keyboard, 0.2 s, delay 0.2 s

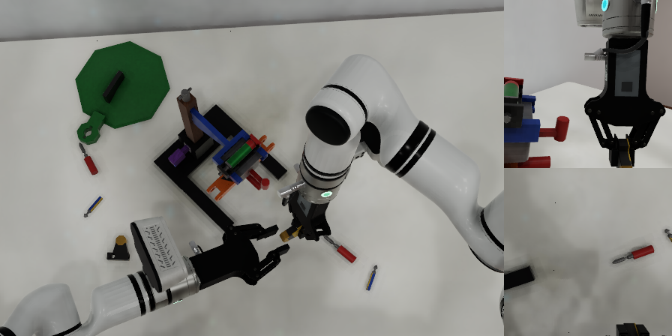R 74 914 189, -8 98 -20, 47 -14 -87, 12. L 33 916 167, 85 35 40, 47 -13 -87, 26. Camera 1038, 0 96 29, 100 0 0

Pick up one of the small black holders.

R> x12 L> d4 f1 w2 x5
